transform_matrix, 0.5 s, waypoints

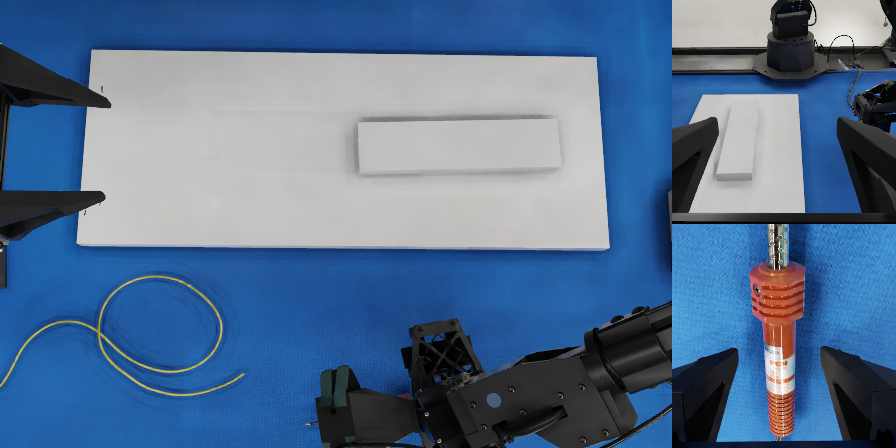R -182 -112 25, -1 0 -100, 98 19 0, 45. L 4 181 268, 2 -100 0, -100 -2 -1, 65. Camera -150 4 771, 20 -2 -98, 2 -100 2
right matrix: -0.188 0.982 -0.005 -0.182 0.982 0.188 0.004 -0.112 0.005 -0.004 -1.000 0.025; gripper: 0.045
left matrix: -0.009 -1.000 0.015 0.004 -0.003 -0.015 -1.000 0.181 1.000 -0.009 -0.003 0.268; gripper: 0.065

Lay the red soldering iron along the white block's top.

right matrix: -0.192 0.981 0.000 -0.181 0.981 0.192 -0.002 -0.113 -0.002 -0.001 -1.000 0.006
left matrix: -0.009 -1.000 0.011 0.003 -0.005 -0.011 -1.000 0.181 1.000 -0.009 -0.005 0.267
